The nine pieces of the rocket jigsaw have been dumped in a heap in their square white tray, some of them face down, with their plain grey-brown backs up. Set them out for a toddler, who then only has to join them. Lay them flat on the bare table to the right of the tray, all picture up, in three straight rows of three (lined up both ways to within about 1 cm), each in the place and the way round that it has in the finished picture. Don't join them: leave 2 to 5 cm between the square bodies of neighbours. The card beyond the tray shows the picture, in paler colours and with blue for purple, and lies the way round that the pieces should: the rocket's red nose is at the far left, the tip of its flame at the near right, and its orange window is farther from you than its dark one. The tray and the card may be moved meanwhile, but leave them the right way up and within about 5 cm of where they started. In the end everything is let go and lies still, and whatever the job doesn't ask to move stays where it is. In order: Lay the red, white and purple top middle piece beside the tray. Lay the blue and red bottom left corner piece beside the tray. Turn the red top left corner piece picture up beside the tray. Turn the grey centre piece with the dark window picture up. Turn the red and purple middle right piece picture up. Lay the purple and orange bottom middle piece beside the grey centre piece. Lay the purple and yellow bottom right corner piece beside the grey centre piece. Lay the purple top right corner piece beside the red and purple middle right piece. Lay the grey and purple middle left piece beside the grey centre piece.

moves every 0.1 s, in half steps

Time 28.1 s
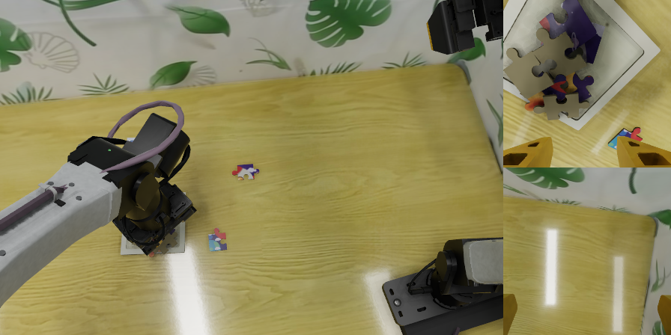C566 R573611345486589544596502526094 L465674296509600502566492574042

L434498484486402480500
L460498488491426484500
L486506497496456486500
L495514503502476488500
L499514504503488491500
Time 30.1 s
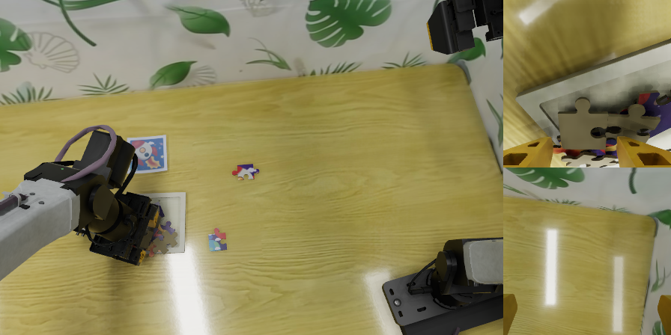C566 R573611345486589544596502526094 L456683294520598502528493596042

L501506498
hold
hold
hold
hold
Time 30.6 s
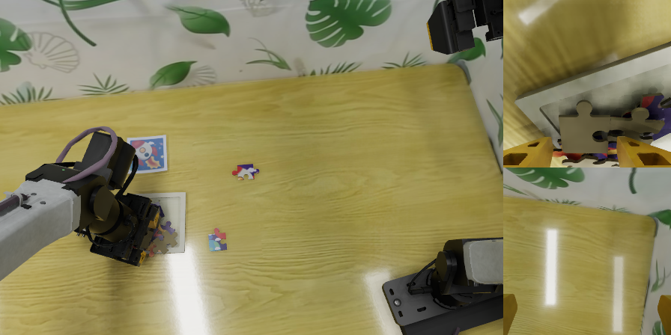C566 R573611345486589544596502526094 L456684294520598502529493595042

L500500500501502498492
L499500502500502500492
hold
hold
hold
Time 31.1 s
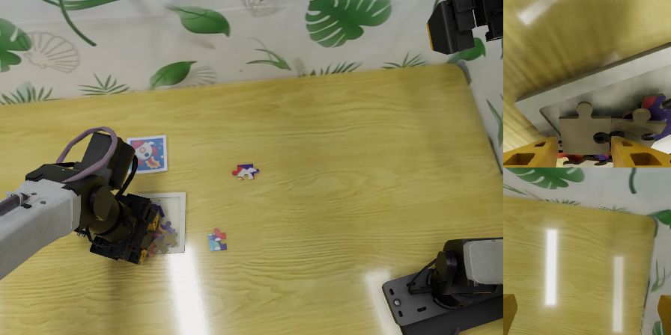C566 R573611345486589544596502526094 L456684294520598501530493595034

hold
L499498502500500500491
L499498502500500500491
L499498502500500500495
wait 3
L501498503501500498507
L501498504
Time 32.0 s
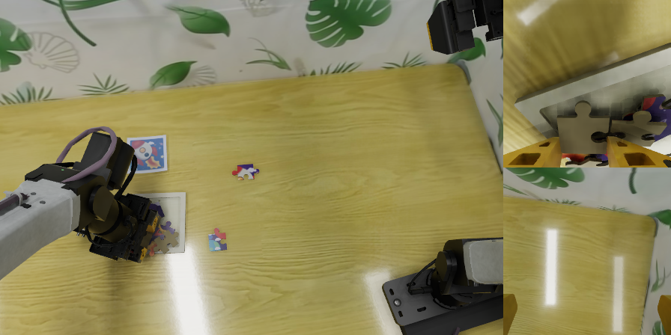C566 R573611345486589544596502526094 L456684294521598501530493595029

L504484514507500498500
L506472525513500498500
L509458535518500496500
L510446539523500495500
L504436525511500498500
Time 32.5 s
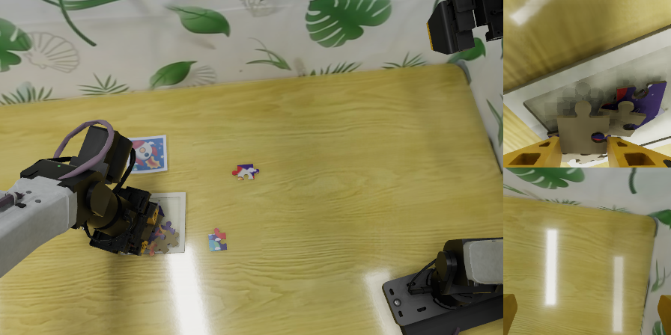C566 R573611345486589544596502526094 L457682297522597505530489595029

L497430508499500502500
L495440503495500503500
L496450505499500502500
L497466508
L499476508
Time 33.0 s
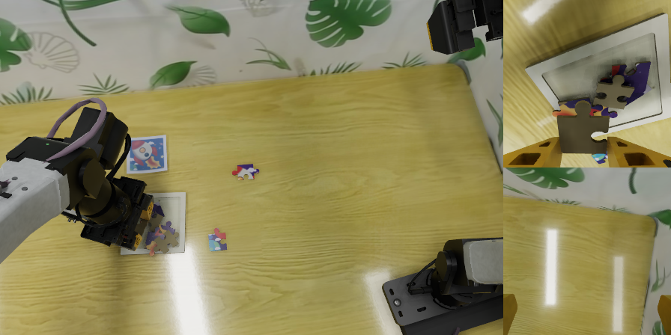C566 R573611345486589544596502526094 L456674297520598499530495595029

L499482508506500500500
L499482508507500498500
L500482506506500500500
L500482506506500500500
L500484506506500500500
L501488504
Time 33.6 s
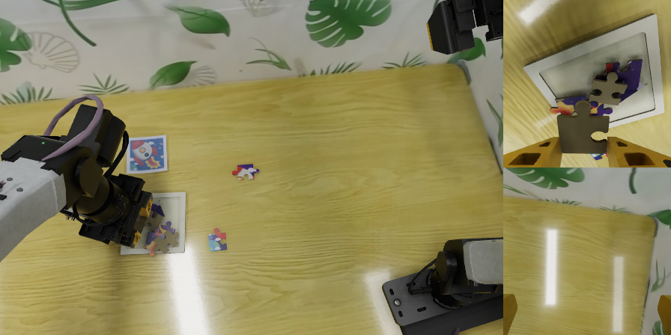C566 R573611345486589544596502526094 L456672297521598501530493595029

L499494502
hold
hold
hold
R485506495504500508468 L504492501509508492500
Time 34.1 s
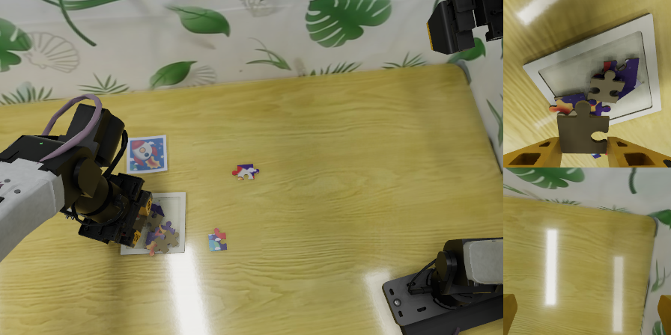C566 R573611345486589544596502526094 L456671297521598502530492595029

R468512487509502518468 L506486502517518487500
R434528469513500536484 L512476502535536476500
R407534452516500554500 L518476498548552470500
R391540442512498565500 L525478489557564469500
R386542438504496571500 L534478488563572470500
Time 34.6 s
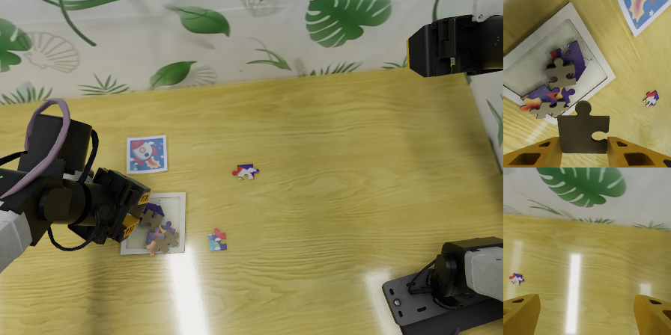C566 R561616341469577555594517529062 L458663301536590524544461581029

R384546438494492574500 L538482487567576476500
R384550438488488574500 L542484487570576479500
R384548436481482574500 L545486486575576485500
R388548433476478572500 L547486484578574488500
R388548431471472568500 L547488484581572491500
